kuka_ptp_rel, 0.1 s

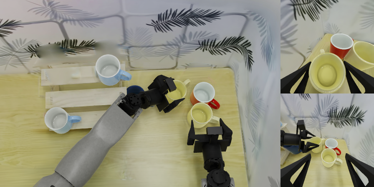R joints 32 -4 -3 125 -3 -27 0, 436 -258 206, 92 -2 -40, -1 -100 3, 89. L joints 23 12 -49 -71 12 14 28, 583 -183 95, 33 -83 -46, -93 -37 1, 81. Camera 252 -27 1292, 26 -2 -96, -5 -100 0

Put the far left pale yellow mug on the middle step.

R: GRIP(89.2)
L: PTP_REL {A1 -1.30, A2 -0.44, A3 0.62, A4 -1.14, A5 -0.24, A6 1.52, A7 -3.49}
L: GRIP(65.2)
